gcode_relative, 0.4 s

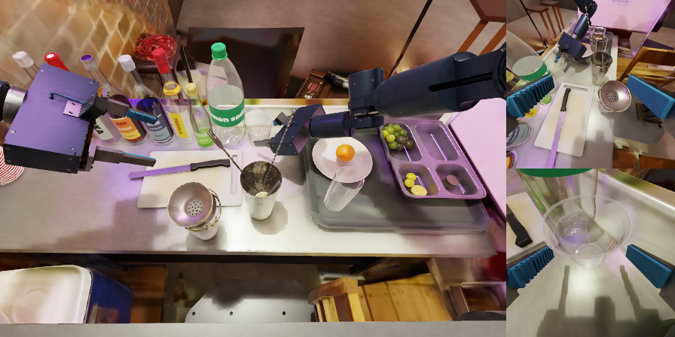R 637 -35 61, 45 64 -62, 81 -58 -1, 92. L 423 188 297, 14 -80 -59, -98 -19 2, 92. Base. Head 0 57. Camera 153 3 618, 54 1 -84, -1 -100 -1

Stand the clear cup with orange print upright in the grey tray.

T1 G91 G1 X5.4 Y7.5 Z-6.0 A-0.2 B-0.1 C0.2 S92.0
